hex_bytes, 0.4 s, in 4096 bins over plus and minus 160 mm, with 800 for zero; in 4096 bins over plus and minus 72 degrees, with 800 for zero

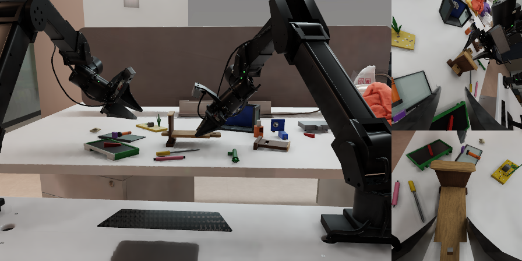R 11 224 948, -71 70 5, 6 -1 100, 55. L -168 175 957, 82 57 6, 46 -59 -67, 45. Camera 264, 0 23 97, 100 0 0

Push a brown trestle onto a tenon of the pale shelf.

800800800800800800D3B7A07E19A779C82ABA47E9
